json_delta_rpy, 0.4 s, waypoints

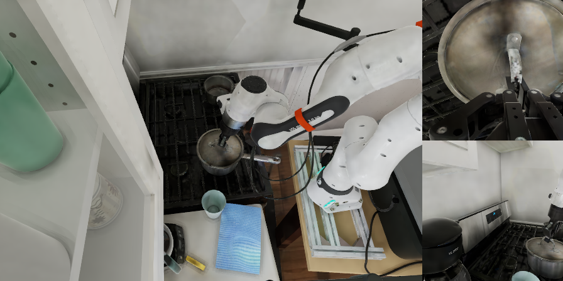R 452 -108 180, 24 -7 -97, 28 96 0, 10. Camera 466 410 966, 3 -55 -83, -100 -5 0

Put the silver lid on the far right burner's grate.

{"arm": {"position": {"x": -8.0, "y": 4.4, "z": 32.6}, "rotation": {"roll": 0.2, "pitch": 0.1, "yaw": 0.1}, "grip": 0.00}}
